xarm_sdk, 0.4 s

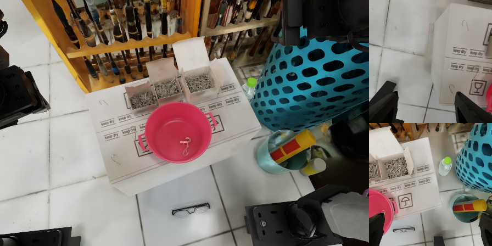R 278 -258 310, 49 -2 -87, -1 -100 1, 90. L 232 223 193, 27 1 -96, 37 -92 10, 54. Camera 25 -19 539, 42 -10 -90, -11 -99 6
right.set_servo_cartesian([278.0, -258.2, 310.0, 179.2, -29.3, -0.1])
right.set_gripper_position(850)
left.set_servo_cartesian([231.9, 223.4, 193.0, 174.3, -14.7, 23.2])
left.set_gripper_position(515)

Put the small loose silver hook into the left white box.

left.set_servo_cartesian([221.8, 184.0, 155.6, 173.7, -10.9, 36.7])
left.set_gripper_position(375)
